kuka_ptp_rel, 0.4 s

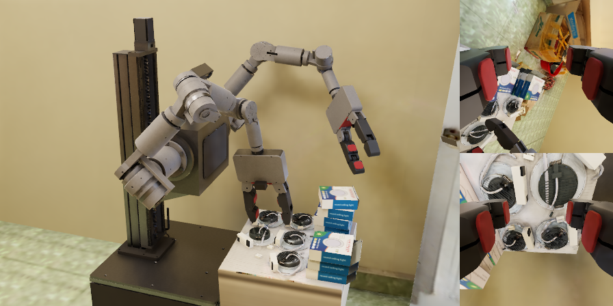R joints 48 99 145 88 145 -48 -20, 389 -12 83, 13 23 -96, -99 6 -12, 106. L joints 129 -84 -96 -56 143 58 -24, 698 121 294, 47 -61 -64, 34 -54 77, 106. Torso joints 197. Base. Camera 784 -1635 943, -30 89 -34, 95 32 0

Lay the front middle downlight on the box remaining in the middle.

R: PTP_REL {A1 -3.67, A2 1.41, A3 2.69, A4 -1.96, A5 0.45, A6 -8.16, A7 1.98}
